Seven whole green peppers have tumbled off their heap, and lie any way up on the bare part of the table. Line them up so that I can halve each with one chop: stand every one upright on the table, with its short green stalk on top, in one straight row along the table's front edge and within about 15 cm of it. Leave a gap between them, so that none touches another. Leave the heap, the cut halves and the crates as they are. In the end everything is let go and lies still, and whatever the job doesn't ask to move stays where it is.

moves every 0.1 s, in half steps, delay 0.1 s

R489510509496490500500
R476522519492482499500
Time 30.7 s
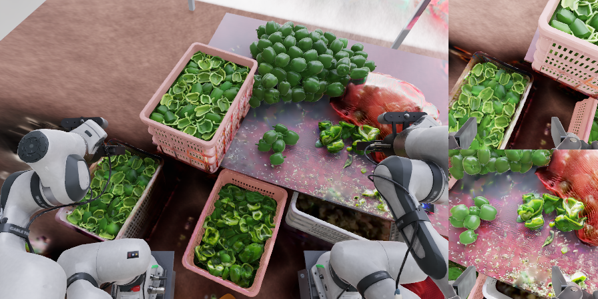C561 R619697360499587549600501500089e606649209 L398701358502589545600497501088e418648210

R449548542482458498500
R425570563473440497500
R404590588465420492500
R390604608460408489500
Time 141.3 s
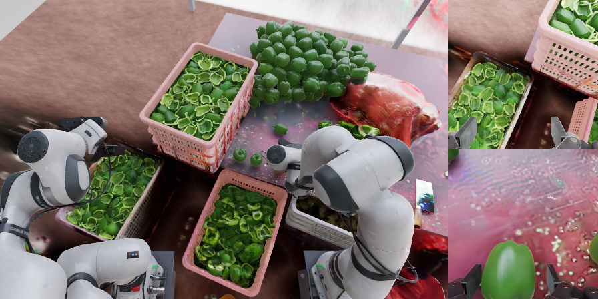C561 R566793385527592529578497437079e574638309 L398701358502589545600497501088e418648210

R497508510
R497508508
R499508508502500504460
R500506504502500502460
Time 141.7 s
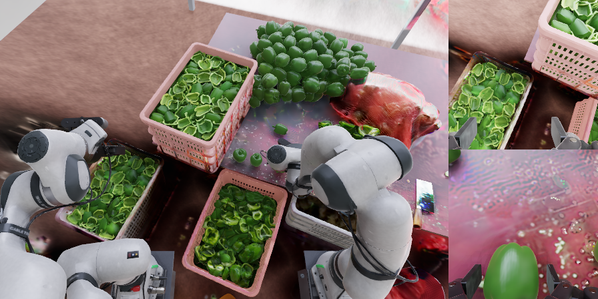C561 R566794386526592530578499437077e573639310 L398701358502589545600497501088e418648210

R498504502502500500460
R498502500500500500460
R498502500500500500460
R498502500500500500460
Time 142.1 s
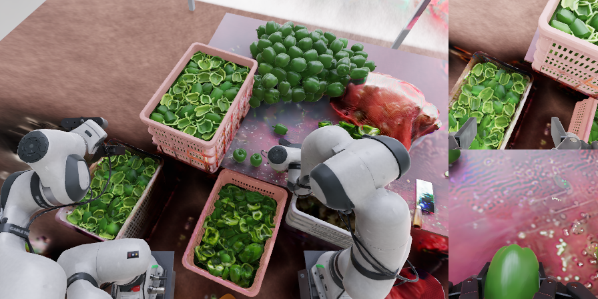C561 R566795386525592531578500437056e573639311 L398701358502589545600497501088e418648210

R498490500500500500460
R498480500
R496458498496502502490
R496436498495502505490
R493426493483506512490
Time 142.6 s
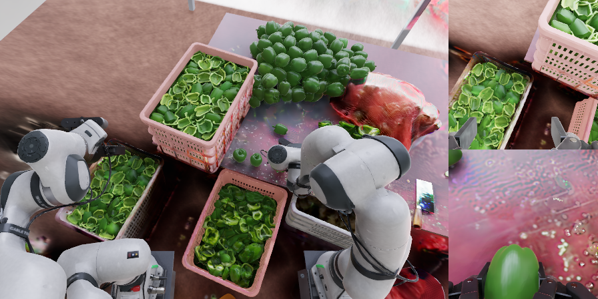C561 R565794387524592530577500437056e574639310 L398701358502589545600497501088e418648210

R495420489474510519490
R494436481461514531490
R493452475454516538490
R489468471451516544490
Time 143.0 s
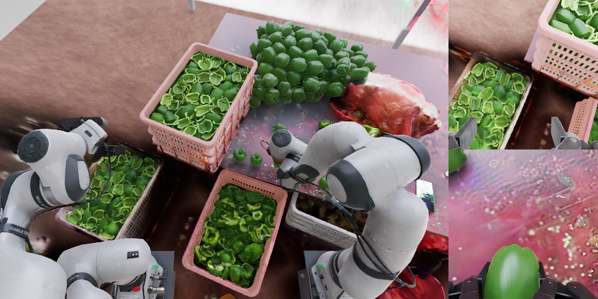C561 R562787388516597518572501431056e582635310 L398701358502589545600497501088e418648210

R481480476449516548490
R473486479452514552490
R468488484454514556490
R462494486454516558490
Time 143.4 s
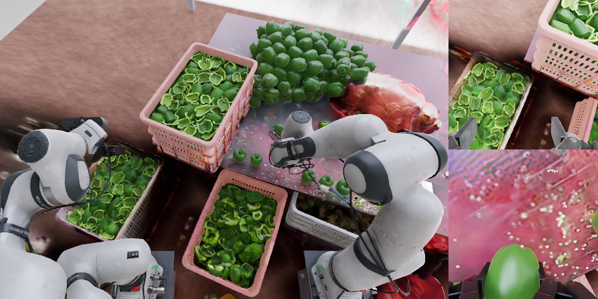C561 R561785386493600494564500423055e591635313 L398701358502589545600497501088e418648210

R459496491455516560490
R455496493457518563490
R451496496459518565490
R449492498464518567490
